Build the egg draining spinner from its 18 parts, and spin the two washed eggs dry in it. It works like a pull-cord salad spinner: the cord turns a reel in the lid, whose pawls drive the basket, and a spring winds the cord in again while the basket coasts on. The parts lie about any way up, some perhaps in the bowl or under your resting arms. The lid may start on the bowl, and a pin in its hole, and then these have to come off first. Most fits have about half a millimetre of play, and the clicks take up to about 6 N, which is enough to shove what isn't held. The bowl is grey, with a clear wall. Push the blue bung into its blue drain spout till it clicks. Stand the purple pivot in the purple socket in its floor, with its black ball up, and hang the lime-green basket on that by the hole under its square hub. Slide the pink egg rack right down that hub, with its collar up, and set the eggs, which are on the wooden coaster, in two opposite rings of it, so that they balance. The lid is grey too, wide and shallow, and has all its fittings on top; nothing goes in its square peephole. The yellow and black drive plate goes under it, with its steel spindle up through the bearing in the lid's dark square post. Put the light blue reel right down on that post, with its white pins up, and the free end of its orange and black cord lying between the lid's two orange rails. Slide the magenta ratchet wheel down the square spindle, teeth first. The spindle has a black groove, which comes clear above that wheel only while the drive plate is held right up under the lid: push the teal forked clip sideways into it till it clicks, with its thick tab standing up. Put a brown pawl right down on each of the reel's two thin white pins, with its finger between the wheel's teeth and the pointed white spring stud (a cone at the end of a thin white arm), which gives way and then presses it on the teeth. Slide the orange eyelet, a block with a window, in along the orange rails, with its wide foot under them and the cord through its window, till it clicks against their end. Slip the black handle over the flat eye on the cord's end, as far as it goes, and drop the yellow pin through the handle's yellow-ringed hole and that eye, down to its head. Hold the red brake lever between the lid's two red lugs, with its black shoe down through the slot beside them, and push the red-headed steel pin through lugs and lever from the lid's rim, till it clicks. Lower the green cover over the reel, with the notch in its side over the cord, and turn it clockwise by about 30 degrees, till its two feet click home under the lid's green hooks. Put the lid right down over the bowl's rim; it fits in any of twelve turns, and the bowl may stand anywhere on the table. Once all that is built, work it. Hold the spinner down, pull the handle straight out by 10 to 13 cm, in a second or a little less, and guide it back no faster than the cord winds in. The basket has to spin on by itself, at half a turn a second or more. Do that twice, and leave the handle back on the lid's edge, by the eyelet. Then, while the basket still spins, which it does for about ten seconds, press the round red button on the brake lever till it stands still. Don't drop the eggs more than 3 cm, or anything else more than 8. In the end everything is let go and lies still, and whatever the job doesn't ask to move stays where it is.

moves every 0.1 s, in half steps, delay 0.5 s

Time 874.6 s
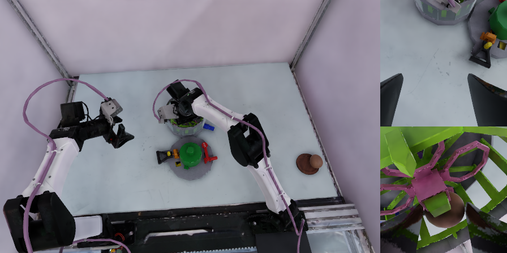C560 R496716394488590541472457586051 L437686357569550552560501420083

R498496502
R498496502
hold
hold
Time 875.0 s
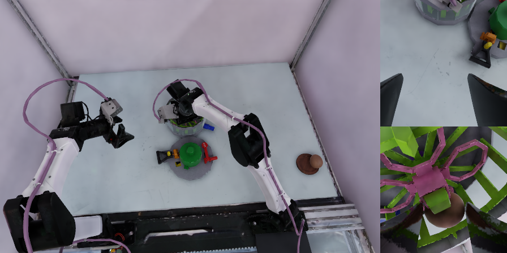C560 R496716394488591541471458586051 L437686357569550552560501420083

hold
hold
R500500502500502500514
R498498502500500500508
R498498502500500500506
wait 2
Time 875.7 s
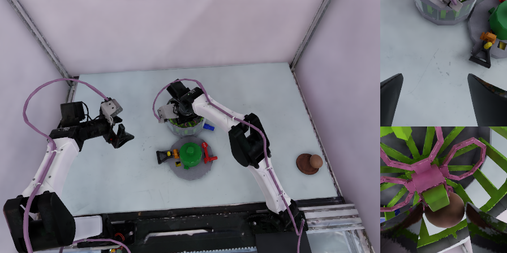C560 R496715394488590541472457586051 L437686357569550552560501420083

hold
hold
R502506500
R502508500
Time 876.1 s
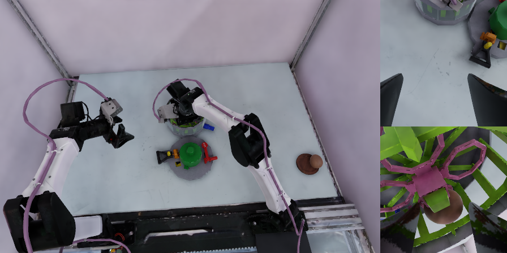C560 R496715394488590541472457586060 L437686357569550552560501420083

R502506500
R500506500
R500506500
R500506500
